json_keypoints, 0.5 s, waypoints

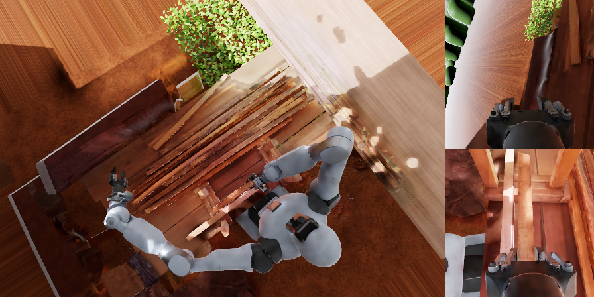R 250 10 163, 6 43 -90, 99 -11 1, 32. L 798 484 319, 76 -30 -57, -63 -16 -76, 47. Camera 377 91 1531, 10 -9 -99, -67 -74 -1
{"right": {"points": [243.2, -41.3, 271.8, 224.2, 12.8, 163.2, 276.1, 7.1, 163.8]}, "left": {"points": [706.7, 519.3, 388.1, 777.3, 478.4, 294.1, 819.4, 489.0, 344.8]}}

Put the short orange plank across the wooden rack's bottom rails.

{"right": {"points": [239.4, -40.8, 214.4, 235.3, 11.5, 106.0, 255.2, 9.4, 106.1]}, "left": {"points": [721.7, 515.4, 387.8, 793.0, 475.5, 294.0, 834.0, 483.9, 344.6]}}
